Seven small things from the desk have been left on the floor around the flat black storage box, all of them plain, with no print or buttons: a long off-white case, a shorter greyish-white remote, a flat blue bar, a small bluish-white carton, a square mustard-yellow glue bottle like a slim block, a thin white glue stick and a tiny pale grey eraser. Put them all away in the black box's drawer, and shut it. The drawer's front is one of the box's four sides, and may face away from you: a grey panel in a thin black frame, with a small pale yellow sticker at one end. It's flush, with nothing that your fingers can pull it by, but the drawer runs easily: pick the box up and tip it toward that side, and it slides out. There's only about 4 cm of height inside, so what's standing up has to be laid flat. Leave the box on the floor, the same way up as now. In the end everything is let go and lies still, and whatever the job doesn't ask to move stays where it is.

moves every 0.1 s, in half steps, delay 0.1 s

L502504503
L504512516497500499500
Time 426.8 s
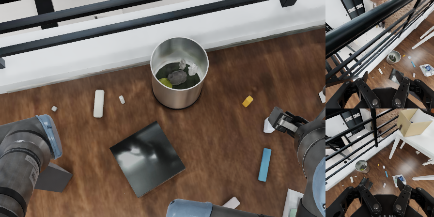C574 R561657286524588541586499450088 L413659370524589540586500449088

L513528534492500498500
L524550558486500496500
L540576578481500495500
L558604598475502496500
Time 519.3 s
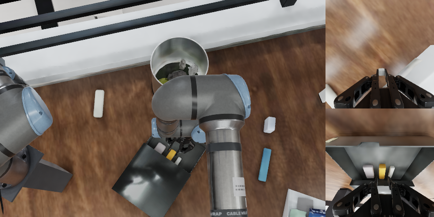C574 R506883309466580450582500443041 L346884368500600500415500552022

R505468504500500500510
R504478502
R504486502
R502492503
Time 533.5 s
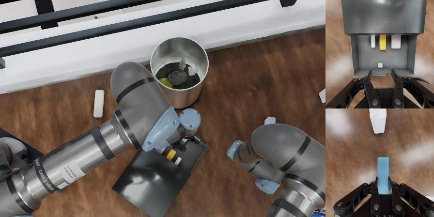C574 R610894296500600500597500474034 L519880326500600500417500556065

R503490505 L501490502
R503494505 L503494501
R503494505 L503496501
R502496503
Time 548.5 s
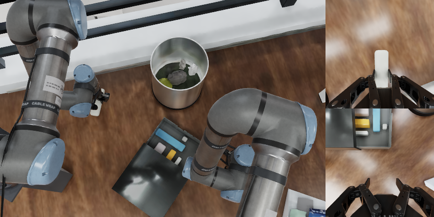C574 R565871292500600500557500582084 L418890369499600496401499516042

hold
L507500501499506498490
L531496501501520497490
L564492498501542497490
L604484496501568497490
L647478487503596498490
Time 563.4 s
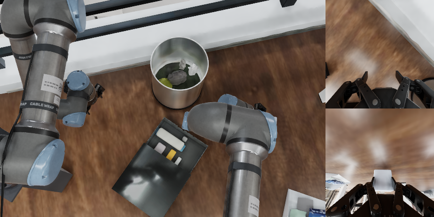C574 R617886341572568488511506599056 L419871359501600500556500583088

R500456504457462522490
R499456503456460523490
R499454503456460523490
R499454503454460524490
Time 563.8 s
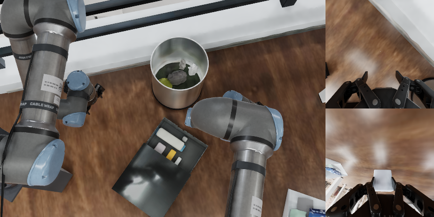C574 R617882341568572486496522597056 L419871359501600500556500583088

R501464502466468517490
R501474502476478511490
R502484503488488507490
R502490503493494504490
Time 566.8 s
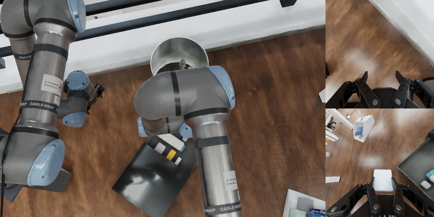C574 R547873327553580472417542463056 L419871359501600500556500583088

R376450387423418530490
R397452395432428525490
R415456408441438522490
R436462424453450518490
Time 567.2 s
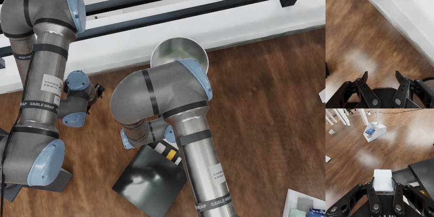C574 R533867314554577466432516428056 L419871359501600500556500583088

R456472442466464513490
R472480463477476508490
R484488477487486505490
R491494489492492502490
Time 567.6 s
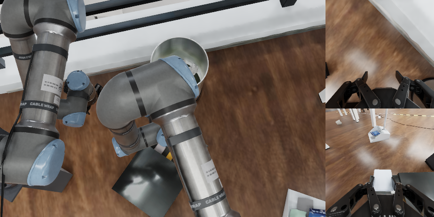C574 R528864307555575463443502418056 L419871359501600500556500583088

R496498493
R498498497
hold
hold
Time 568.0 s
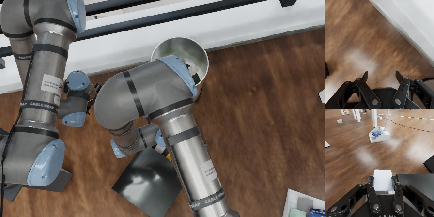C574 R527863307556574463444501417056 L419871359501600500556500583088

hold
R499510498
R500520500
R500530500
R499538498
R501540497
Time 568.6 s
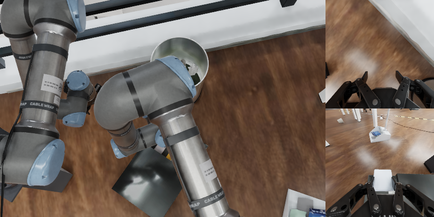C574 R527865307556574463444500417056 L419871359501600500556500583088

R501542497
R501542497
R502542499
R500542500
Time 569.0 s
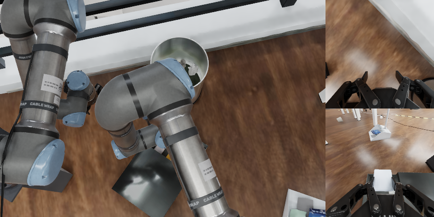C574 R527870307556574463444500417056 L419871359501600500556500583088

R500542500
R500544500
R501544497
R501544497
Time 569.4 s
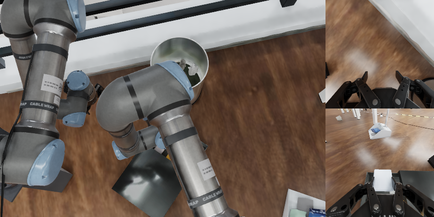C574 R527874307556574463444500417056 L419871359501600500556500583088

R501544497
R501542497
R501542497
R501542497
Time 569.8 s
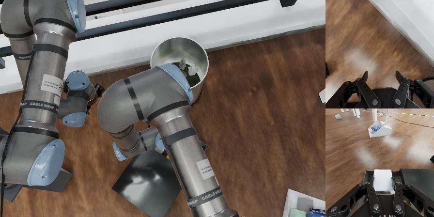C574 R527879307556574463444500417056 L419871359501600500556500583088

R501542497
R501542497
R502544499
R502542499
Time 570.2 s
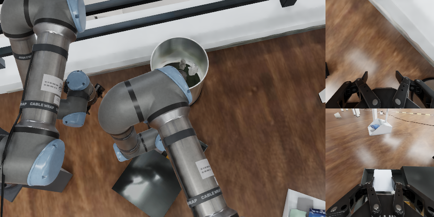C574 R527883307556574463444500417056 L419871359501600500556500583088

R502542499
R501538497
R501536497
R501530497
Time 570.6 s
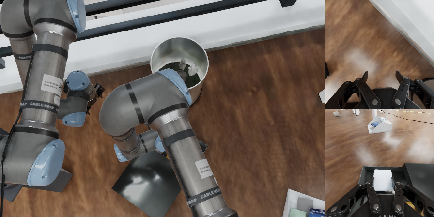C574 R527889307556574463444500417056 L419871359501600500556500583088

R501524497
R501516497500500500516
R501508497500500500516
R502504496500500500516
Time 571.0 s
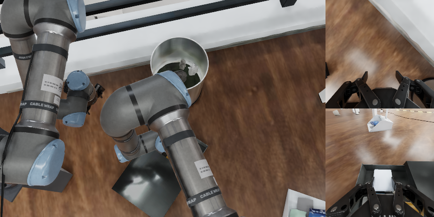C574 R527891307556574463444500417056 L419871359501600500556500583088

R502504499500502500516
R497496502500502500516
R491490505
R488482507
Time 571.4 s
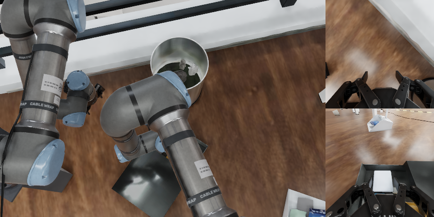C574 R526891306556574462444500417072 L419871359501600500556500583088

R485476513
R485472511
R485468511
R489466509
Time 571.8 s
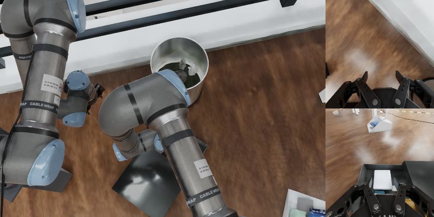C574 R525888308555574462444500417072 L419871359501600500556500583088

R492464507
R494464506502500499515
R496464505502500499515
R497464502502500499515
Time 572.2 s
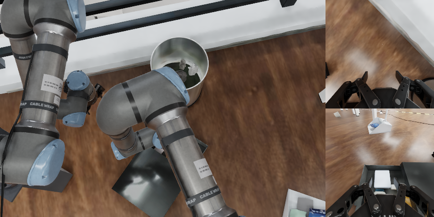C574 R524884308555574462444500417072 L419871359501600500556500583088

R498464504500500500515
R499472503500500500506
R499480503
R500488500
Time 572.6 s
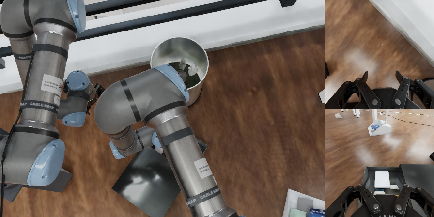C574 R523880309556574463444500417087 L419871359501600500556500583088

R500494500
hold
hold
hold
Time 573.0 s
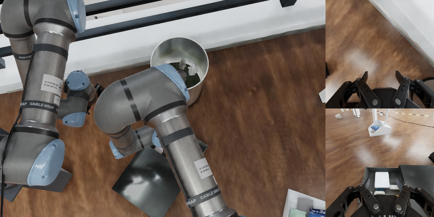C574 R523879309556574463444500417087 L419871359501600500556500583088

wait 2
R499504503503504501500
R499508505508516502500
R496514509518532503500
R494520517526552506500
R490524527536572507500
R488526539542590508500
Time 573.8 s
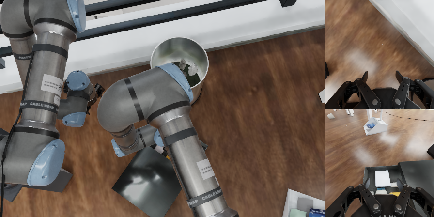C574 R523881310549578461432505427087 L419871359501600500556500583088

R488526551546606508500
R488522564549620509500
R492518576548628512500
R497510587545632511500
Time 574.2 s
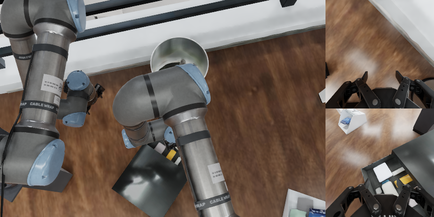C574 R521883315530586460410513459087 L419871359501600500556500583088

R503502595540632514500
R509494596536626514500
R514488593530616515500
R519484586524602514500
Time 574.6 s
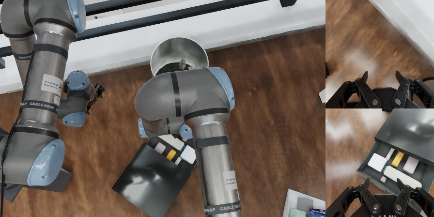C574 R521884326502595468403509521087 L419871359501600500556500583088

R518482572519584512500
R517484555513562511500
R512490537508540507500
R507494521505524504500
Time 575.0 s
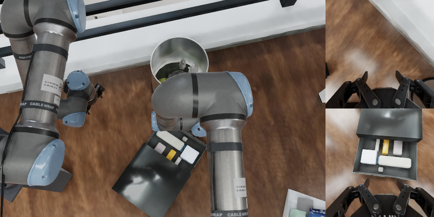C574 R523883334489596476413502550087 L419871359501600500556500583088

R504496511504512502500
R502498508
R500498504
hold
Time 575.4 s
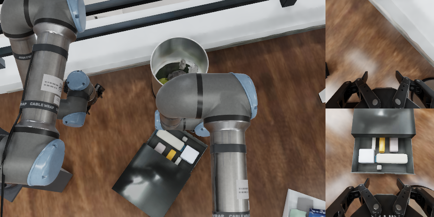C574 R523882336486597479417500556087 L419871359501600500556500583088

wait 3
R502510499
R502522499
R502532499
R501540497
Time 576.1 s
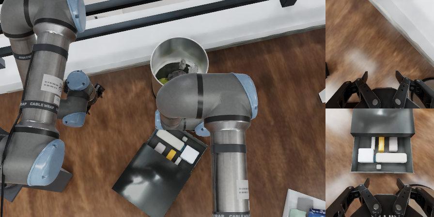C574 R523883337486597479417500556087 L419871359501600500556500583088

R500544496
R500546496
R500546496
R500548496
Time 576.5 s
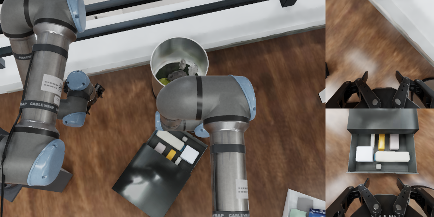C574 R523887336486597479417500556087 L419871359501600500556500583088

R498544492
R493542488
R488532479
R482524473
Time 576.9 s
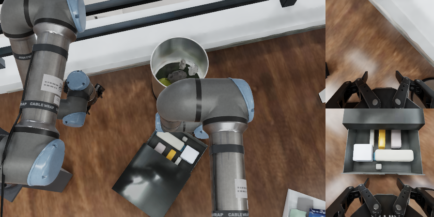C574 R523892336486597479417500556087 L419871359501600500556500583088

R479516468
R476512463
R475508461
R474506459
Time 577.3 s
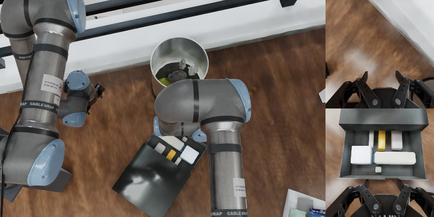C574 R521894333486597479417500556087 L419871359501600500556500583088

R474504459
R474504459
R476504458
R476504458
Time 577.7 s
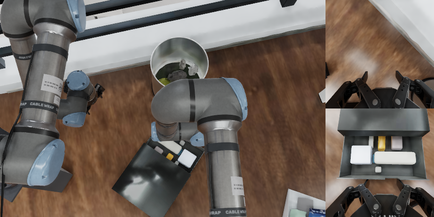C574 R518894329486597479417500556087 L419871359501600500556500583088

R475504457
R475504457
R473504458
R474504459
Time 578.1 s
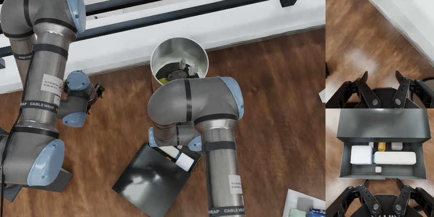C574 R515894324486597479417500556087 L419871359501600500556500583088

R474504459
R474504459
R474504459
R476504458
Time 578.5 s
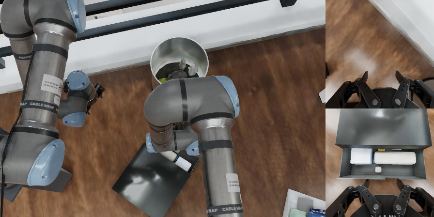C574 R512894320486597479417500556087 L419871359501600500556500583088

R476504458
R476504458
R475504457
R475504457
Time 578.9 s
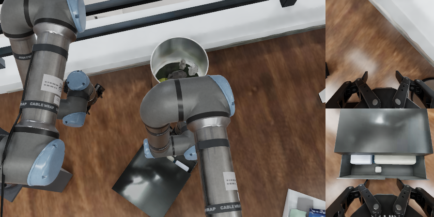C574 R510894316486597479417500556087 L419871359501600500556500583088

R475504457
R476504458
R476504458
R476504458
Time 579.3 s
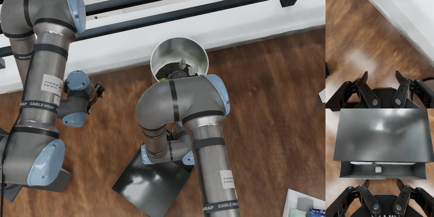C574 R506894311486597479417500556087 L419871359501600500556500583088

R474502459
R474502459
R476502458
R476504458
